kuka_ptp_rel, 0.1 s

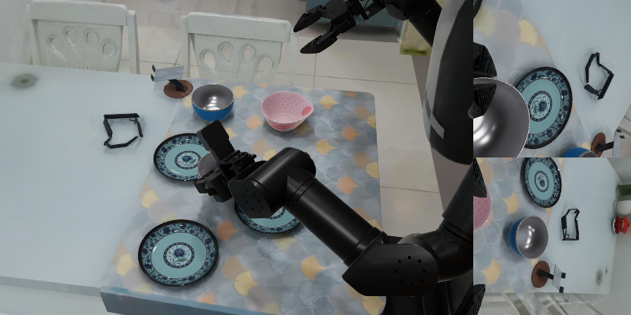R joints 19 -8 -28 -154 18 70 59, 376 -346 226, 80 19 -58, 26 -97 4, 92. L joints -28 33 -32 -101 42 55 -7, 549 74 104, 53 -54 -65, -65 -75 10, 6. Camera 343 879 995, 11 -70 -70, -99 -15 0

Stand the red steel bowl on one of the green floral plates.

L: PTP_REL {A1 -0.46, A2 1.09, A3 0.11, A4 1.20, A5 -0.28, A6 -0.94, A7 -1.71}
L: GRIP(0.0)
